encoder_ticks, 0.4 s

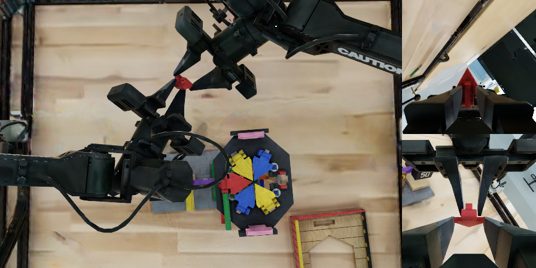R joints -30 114 92 -26 -48 101, 136 42 212, -43 76 -49, 52 65 56, 38. L joints -5 97 65 -18 -62 -8, 119 61 210, 85 -38 -35, 52 64 57, 19. Camera 3 -4 870, 5 3 -100, 0 -100 -3
1709,3341,3099,1757,1497,3197,38,1991,3153,2785,1847,1339,1956,19

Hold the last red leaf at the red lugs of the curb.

1709,3341,3099,1757,1497,3197,0,1975,3144,2800,1803,1335,1930,20
